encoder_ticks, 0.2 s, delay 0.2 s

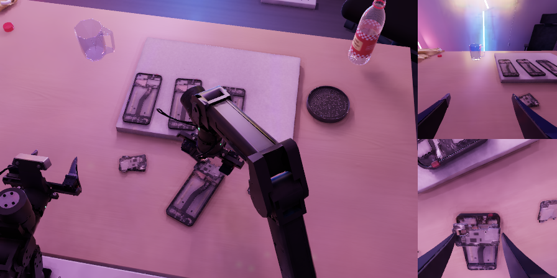R joints 38 126 106 -67 2 60, 338 -39 41, -1 1 -100, -38 -92 -1, 65. L joints 3 0 -1 -3 2 1, 247 301 132, 99 0 -12, 0 -100 -2, 88. Camera -227 -137 1066, 53 9 -84, 17 -99 0
2483,3480,3251,1280,2071,2729,65,2078,2053,2038,2009,2068,2063,88

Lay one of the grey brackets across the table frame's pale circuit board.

2484,3483,3252,1281,2077,2730,55,2078,2053,2038,2009,2068,2063,88
